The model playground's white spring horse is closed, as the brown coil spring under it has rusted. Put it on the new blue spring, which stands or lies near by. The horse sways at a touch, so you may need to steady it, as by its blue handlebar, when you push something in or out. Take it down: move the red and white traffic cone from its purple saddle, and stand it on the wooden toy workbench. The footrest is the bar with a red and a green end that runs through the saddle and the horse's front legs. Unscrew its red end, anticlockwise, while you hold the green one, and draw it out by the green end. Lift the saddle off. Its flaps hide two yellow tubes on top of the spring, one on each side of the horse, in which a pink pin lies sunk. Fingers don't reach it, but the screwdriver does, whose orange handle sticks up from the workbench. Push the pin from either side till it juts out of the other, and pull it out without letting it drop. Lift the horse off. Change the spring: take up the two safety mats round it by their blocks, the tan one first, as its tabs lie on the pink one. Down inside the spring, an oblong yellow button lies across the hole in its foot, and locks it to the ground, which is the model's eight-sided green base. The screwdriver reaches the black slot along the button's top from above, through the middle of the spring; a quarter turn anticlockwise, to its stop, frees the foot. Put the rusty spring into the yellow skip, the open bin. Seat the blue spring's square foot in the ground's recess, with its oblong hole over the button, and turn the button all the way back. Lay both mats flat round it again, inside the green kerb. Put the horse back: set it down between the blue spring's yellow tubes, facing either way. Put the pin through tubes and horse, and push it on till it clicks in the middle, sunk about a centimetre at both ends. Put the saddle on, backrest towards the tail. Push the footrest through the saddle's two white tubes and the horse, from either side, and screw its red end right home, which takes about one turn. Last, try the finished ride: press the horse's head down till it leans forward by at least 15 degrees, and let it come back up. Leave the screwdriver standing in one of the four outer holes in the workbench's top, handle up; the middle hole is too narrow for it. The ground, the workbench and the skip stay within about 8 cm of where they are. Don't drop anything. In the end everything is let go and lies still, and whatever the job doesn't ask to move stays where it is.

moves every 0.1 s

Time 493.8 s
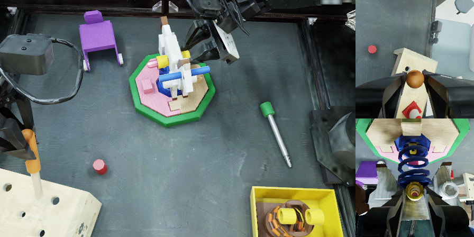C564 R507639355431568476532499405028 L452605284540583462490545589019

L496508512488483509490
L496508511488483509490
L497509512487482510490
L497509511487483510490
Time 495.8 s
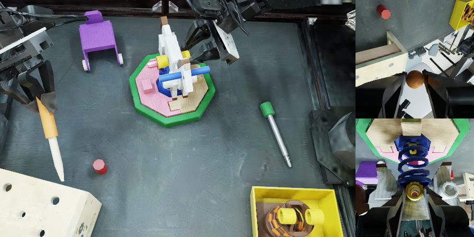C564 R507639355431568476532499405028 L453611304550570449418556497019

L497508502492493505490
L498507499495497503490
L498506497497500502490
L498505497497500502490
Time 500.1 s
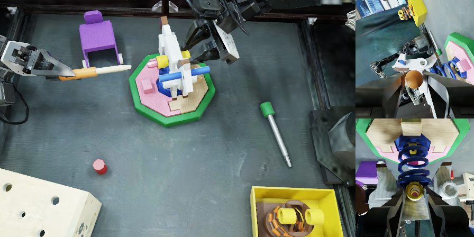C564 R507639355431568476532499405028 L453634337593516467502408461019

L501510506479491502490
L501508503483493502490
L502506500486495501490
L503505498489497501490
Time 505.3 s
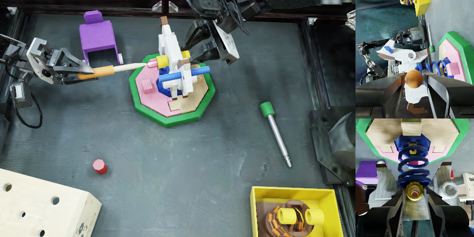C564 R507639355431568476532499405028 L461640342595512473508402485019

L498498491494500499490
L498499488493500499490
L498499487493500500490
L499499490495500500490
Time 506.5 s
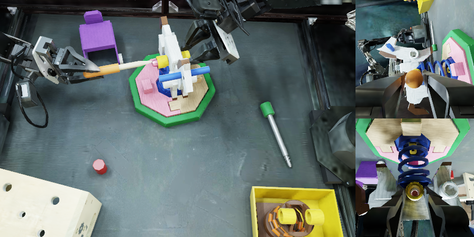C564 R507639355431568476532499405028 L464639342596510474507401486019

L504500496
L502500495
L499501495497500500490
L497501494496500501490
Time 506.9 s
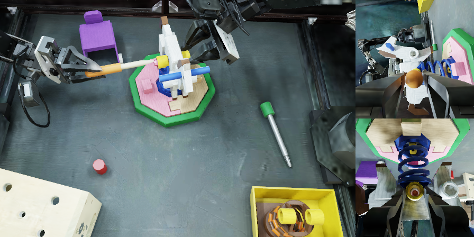C564 R507639355431568476532499405028 L465639343596510474507401487019

L497501494496500500490
L497501494496500501490
L497501494497500500490
L497500494497500500490
L497500494497500500490
L497500494496500500490
L497500494497500500490
L497500494496500500490
L497500494496500500490
L499499494497501500490
L501498495498501499490
L502498495
L503499494497502500490
L504500494497502500490
L504500493497502500490
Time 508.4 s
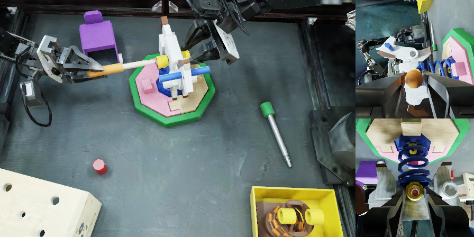C564 R507639355431568476532499405028 L466639343596511473507401486019

L504500493497501500490
L505499494497501500490
L505500494497501500490
L505500494497501500490
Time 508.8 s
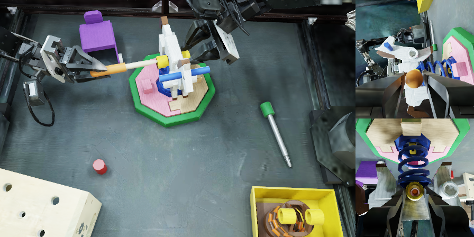C564 R507639355431568476532499405028 L468639343596511473507401486019

L504499494497501500490
L504499494497501500490
L504499495497501499490
L505499495497501499490
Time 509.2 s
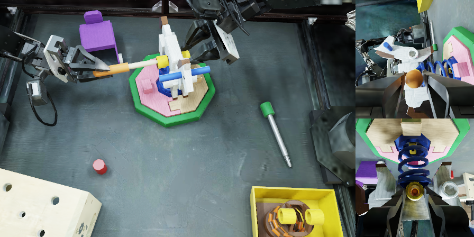C564 R507639355431568476532499405028 L469639343596511473507401486019

L503499495497501500490
L501499494497501500490
L499499495497500500490
L497500497496499500490
L497499497496499500490
L497499497496499500490
L497499496497499500490
L497499496497499500490
L497499496497500500490
L498499496497500499490
L497499496497500500490
L497499496497500500490
L487499491496500500490
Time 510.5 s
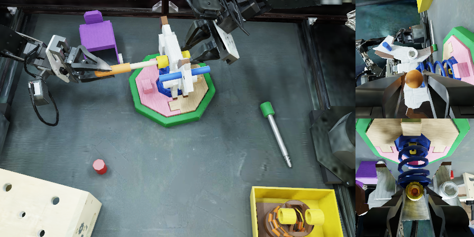C564 R507639355431568476532499405028 L470640343596511473507401487019

L476499487496499500490
L473495485501502498490
L476492484507505497490
L485491485509506497490
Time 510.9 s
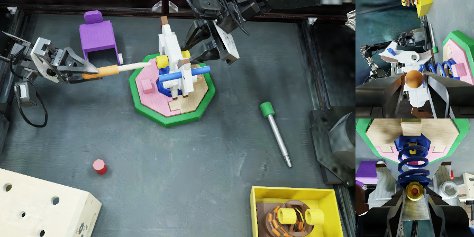C564 R507639355431568476532499405028 L463638341595511470505402480019

L491492486508505498490
L494492486508505498490
L495493488508505498490
R500500500500500500524 L496493489508505498490
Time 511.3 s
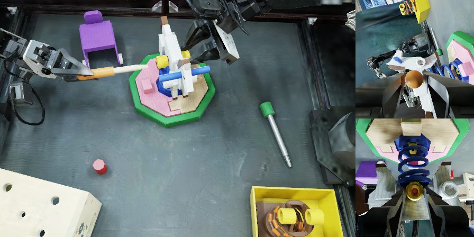C564 R507639355431568476532499405028 L462636338593513467501405468019

R500500500500500500524 L497493490508505498490
R510490503500500500520 L498493491509506498490
R520478509 L498493491509506498490
R532477512501497499500 L498491488512508497490
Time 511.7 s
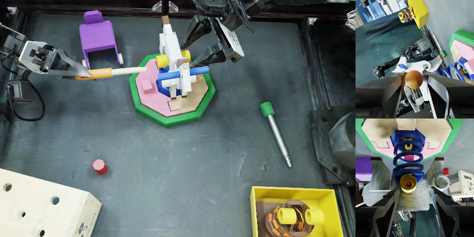C564 R510634353431567473535498407050 L461634337591516462496411455019

R538482513502493499500 L497489485516509496490
R538496509502487498500 L497488483518511495490
R534506504501482499500 L497488482518512495490
R531514501501480499500 L498488482518512495490
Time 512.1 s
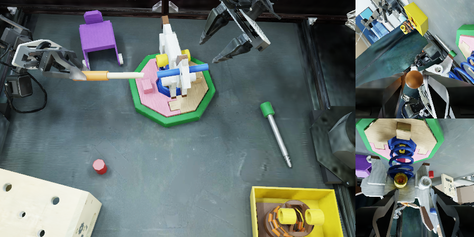C564 R521632353438568462553500415050 L460631333587520455485424436019

R528519501501480498500 L498489482518512495490
R527521501501480497500 L498490482518512494490
R526520502501480498500 L497490482518512494490
R526520502501480498500 L497490482517512495490
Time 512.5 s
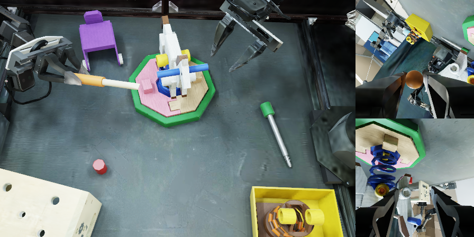C564 R530638349451569447574501433050 L460627329582526450471443423019

R527520503501480498500 L497490483518512495490
R527520503501480498500 L498491483518513495490
R528520502501480498500 L498491483518513494490
R528520502501480498500 L498492483517513494490
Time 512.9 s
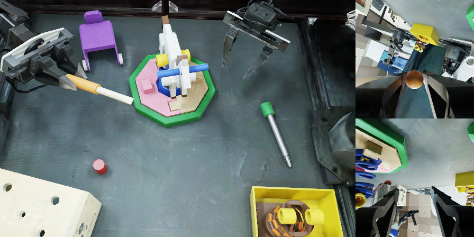C564 R538643347468571437590501456050 L459624325577534446456465417019

R528521501501480497500 L497492483517513494490
R528521501501479497500 L497492484517514494490
R528520501502479498500 L498492484517514494490
R528520500502479498500 L498492484517514494490
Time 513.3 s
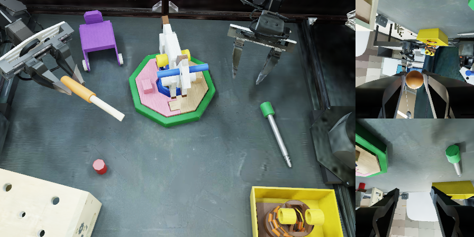C564 R547649346486572432598501481050 L459621321571541443442488420019

R527521499501478497500 L498493484517514494490
R527521498501478497500 L497493484516514494490
R526519498501480497500 L498493485515513494490
R520514500501486498500 L498495488510510496490
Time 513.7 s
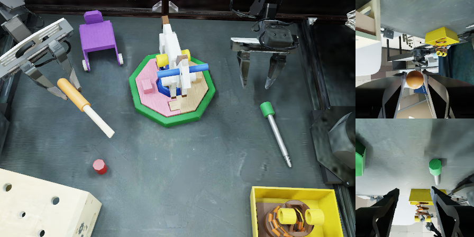C564 R554654344503574432600500504050 L458619318566547442431506428019

R519513499500489497500 L499496489509509496490
R518513499500490497500 L499496490509509496490
R518513498499490497500 L499496490508508496490
R516511498499491498500 L499496491506507497490
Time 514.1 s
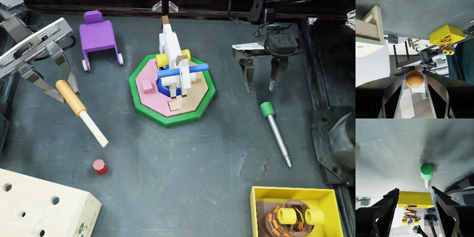C564 R558657343513575435598500519050 L458617315562552442425518436019

R513509499499495498500 L499498493504505498490
R512509499499496497500 L499498492504506498490
R513509499499495497500 L498497491506507497490
R514510499500493498500 L498496490507509497490
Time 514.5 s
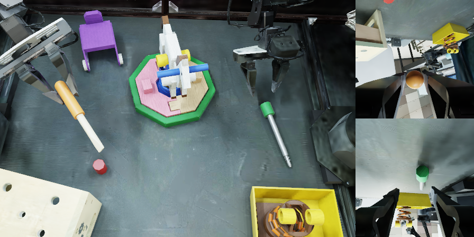C564 R561659343518575436597499526050 L458617314560554442422525443019

R514510499500494498500 L499496490508509496490
R512508499499496498500 L499497492505506498490
R509506500499498497500 L499498494501503499490
R508505500 L499499496
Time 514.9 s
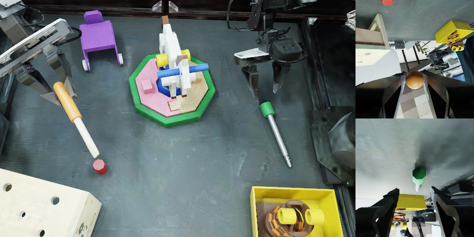C564 R562660342521575437595499531050 L458616313558557442420530448019

R507504500 L500499496
R507504500 L500500496
R507504501 L500499496
R507504501 L500499496
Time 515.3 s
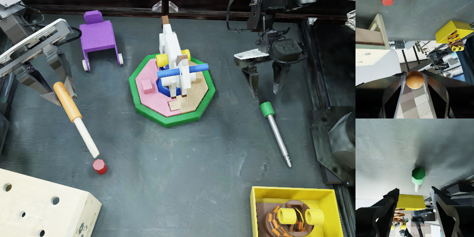C564 R562660342522575437595498531050 L458616313558557442420530448019

R506503501 L500499496
R506503501 L500500496
R505503500 L500500496
R504502501 L500500496
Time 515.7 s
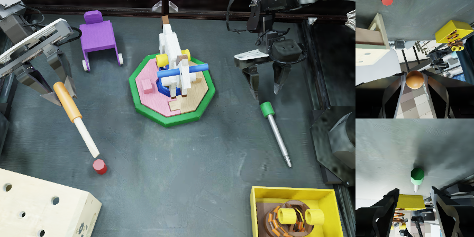C564 R563661342523574437595498532050 L458616313558556442420530449019

R504502501 L500500497
R503501501 L499500496
R503501501 L499500497
R504502501 L499501497
R504501501 L499500497
R504501501 L499501497
R503501501 L499501498
R503501501 L499501498
R503501501 L499501498
R503501502 L499501498
R503501501 L499501498
R503502501 L500501498
R503501502 L500501498
R503501501
R503501501
R503501502 L499499495506506498490
R503501502 L498497491512511495490
R503501501 L499494489516514493490
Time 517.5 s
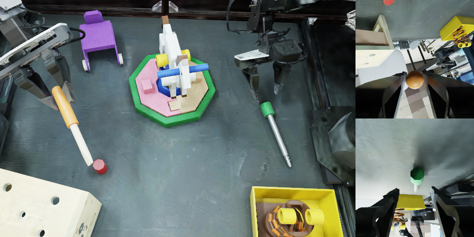C564 R563661342523574437595498532050 L457615310555559440416536458019

R503501501 L499492490517515492490
R503501501 L499491491517515491490
R503501501 L499491491517515491490
R503501501 L499491491517515491490
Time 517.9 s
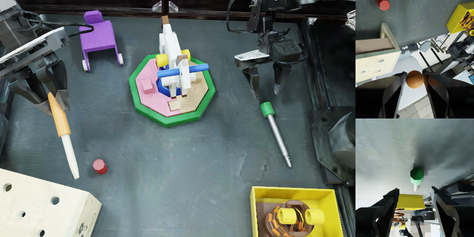C564 R563661342523574437595497532050 L456613305550565442415550482019

R502501502 L500491491517516491490
R501501501 L500491491517516491490
L500491491517516491490
L501491491516516490490
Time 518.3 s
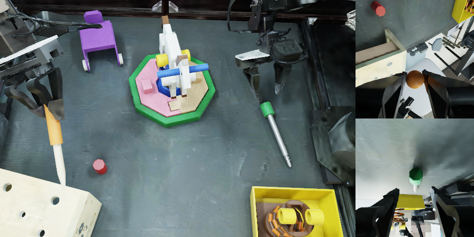C564 R564661342523574437595497531050 L456611301545570445419558509019

L501491491516516490490
L500491492516516490490
L500490491516517490490
L501490491515517490490
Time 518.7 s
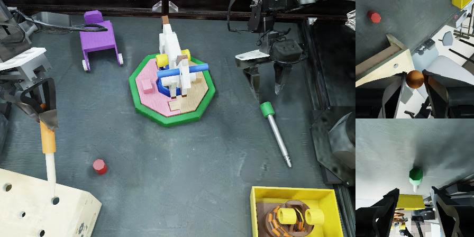C564 R564661342523574437595497531050 L455609296542575449430563535019

L501490491515517490490
L501490491515517490490
L501490491515517489490
L501491491515517489490
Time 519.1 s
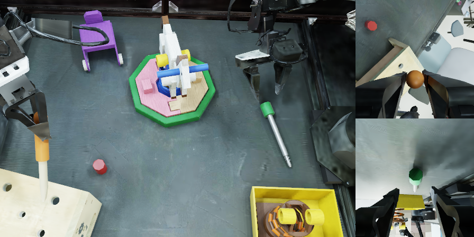C564 R564661342523574437595497531050 L454608292539579452444562556019

L501491491514517489490
L502491491514517489490
L502491491514517489490
L502491490514517489490
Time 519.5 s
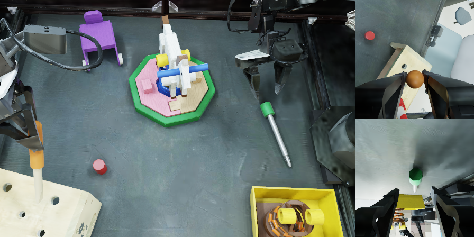C564 R564661342523574437595497531050 L453606287538582457468555577019

L502490490514518489490
L502490490513518489490
L503491490513518489490
L503491491513517489490
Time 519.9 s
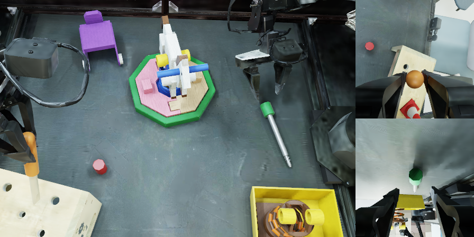C564 R564661342523574437595497531050 L452605283537584460489547588019

L503492491513517489490
L503492490513518489490
L503492489513518489490
L503492489513518489490
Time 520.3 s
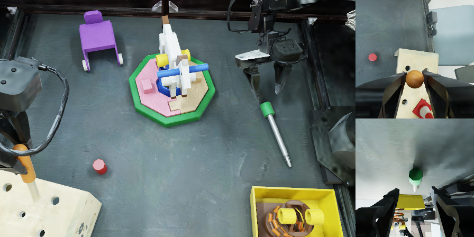C564 R564661342523574437595497531050 L450604278538586465517531593019

L503493489513517489490
L504494494508511492490
L505494495507510492490
L505494496507509492490
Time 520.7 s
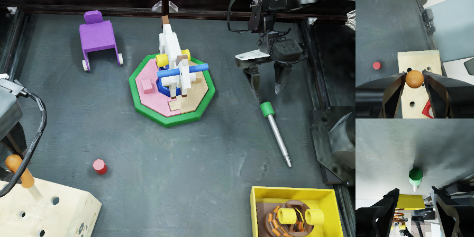C564 R564661342523574437595497531050 L450604275539586467533520592019

L504494493508511492490
L503494492508512493490
L504494493508511493490
L505494494507509493490
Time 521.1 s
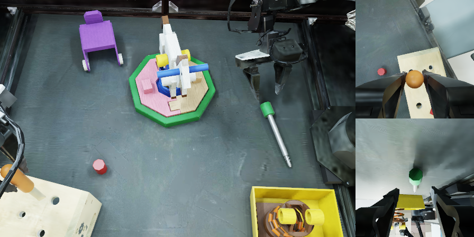C564 R564661342523574437595497531050 L449604272540587470547509588019

L505494496504505494490
L505493499502502496490
L505494501501500497490
L505494502
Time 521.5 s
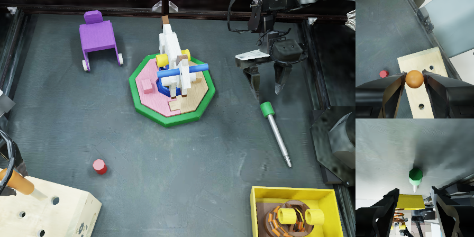C564 R564661342523574437595497531050 L449604271541587471550506587019

L505494501500500497490
L504494501
L504494501
L504495501
L505495501
L505495501
L505494501
L504495501
L504495501
L504495501
L504495501
L504495501
L504495501
L503496501
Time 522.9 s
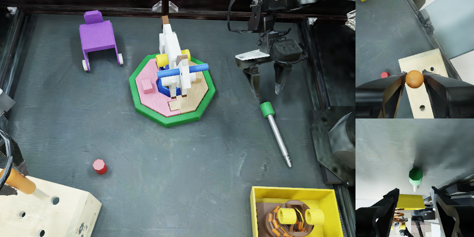C564 R564661342523574437595497531050 L450603271542586471550505587019

L502497501
L501498501
L501498501
L501498501
L501498501
L501498501
L501498501
L501502501
L499505502501500501490
L498508503
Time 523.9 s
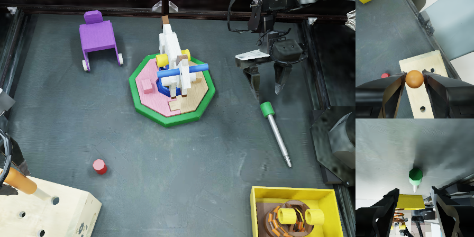C564 R564661342523574437595497531050 L450603271543585471550505587019

L497509502
L497512503
L497514502
L498513502502500502490
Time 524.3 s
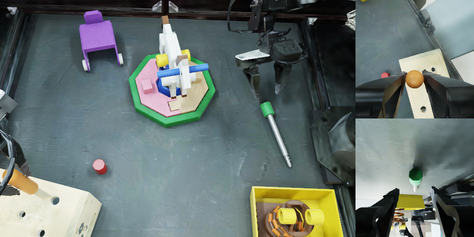C564 R564661342523574437595497531050 L450605271543586471550504587019

L498512502
L498514502
L498514501
L498515501
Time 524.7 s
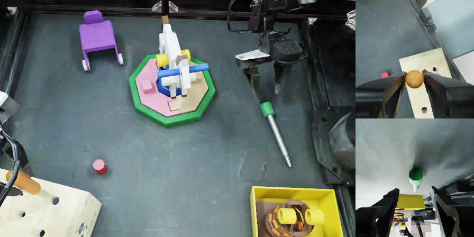C564 R564661342523574437595497531050 L450607272543586471550504587019

L498515501
L498514502
L498514502
L498515502502500502490
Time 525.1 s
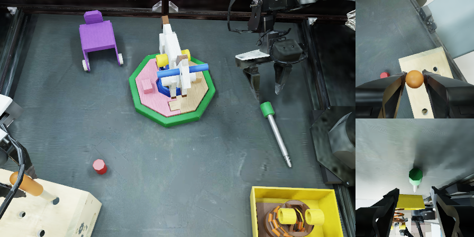C564 R564661342523574437595497531050 L450610272542586472550504587019

L498515502
L498512501
L497509501
L498505500
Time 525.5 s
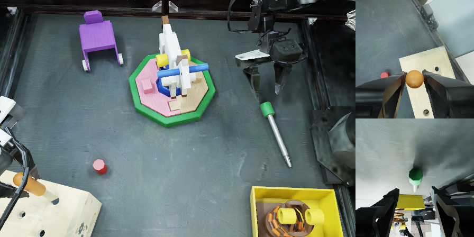C564 R564661342523574437595497531050 L450611272542586472550503587019

L499501499500500501490
L499499499499500500490
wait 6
L499503501
L497506501501500502490
L496508501
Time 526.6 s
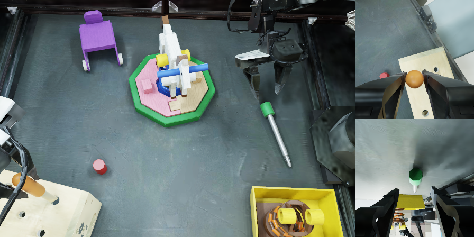C564 R564661342523574437595497531050 L450611272543586471550504587019

L495509501502500503490
L494510501502500503490
L495510500
L497510499501501501490
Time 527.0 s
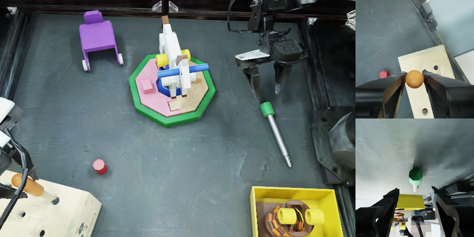C564 R564661342523574437595497531050 L450612272542587472550504587019

L497510499
L497510500
L497510500
L497510500
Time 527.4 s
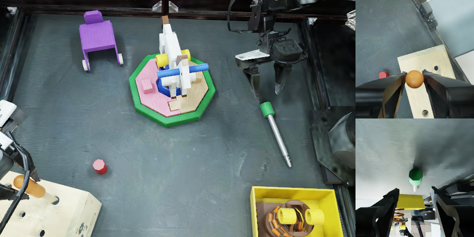C564 R564661342523574437595497531050 L450613272542586472550504586019

L497512500
L497513500
L497514500
L497515500
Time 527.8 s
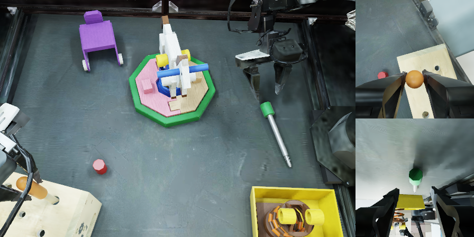C564 R564661342523574437595497531050 L450616272542586472550504586019

L497513500
L497514500
L497515500
L497514500
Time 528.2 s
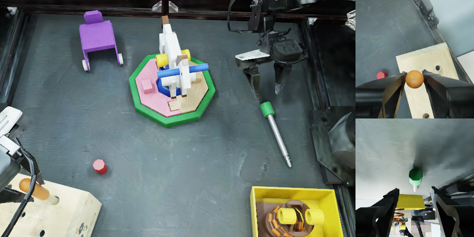C564 R564661342523574437595497531050 L450618272542586472550504586019

L497514500
L497514501
L497513500
L497514501
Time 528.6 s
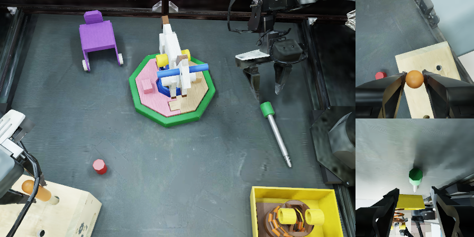C564 R564661342523574437595497531050 L450620271542586472550504586019

L496515501
L497514501
L496514501502500503490
L497515500
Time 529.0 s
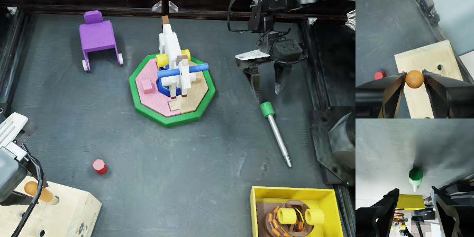C564 R564661342523574437595497531050 L450622272542586472550504586019

L497514500
L496515501
L496514501
L496514501
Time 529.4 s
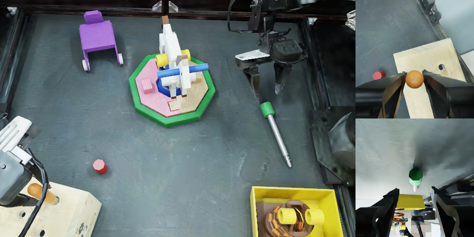C564 R564661342523574437595497531050 L450625271542586472550503586019

L496514501
L496515501
L496514501
L496514500
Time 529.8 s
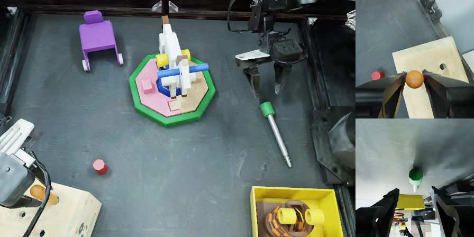C564 R564661342523574437595497531050 L450628271542586472550503586019

L496515501
L496514500
L496514501
L496515501
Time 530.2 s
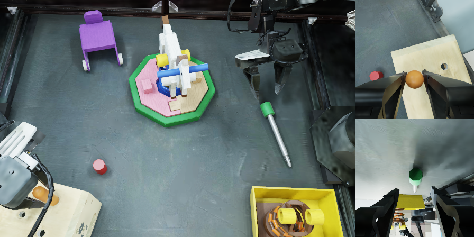C564 R564661342523574437595497531050 L450630271542587472550503586019

L496514501
L496511501
L500500500500500500490
hold
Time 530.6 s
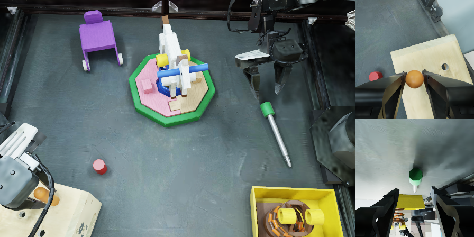C564 R564661342523574437595497531050 L450631271542586472550503586019

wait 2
R501506495 L500501500500500500525
R503512490 L500501500500500500525
R504516486 L496487503500500500520
R505517485 L493472505
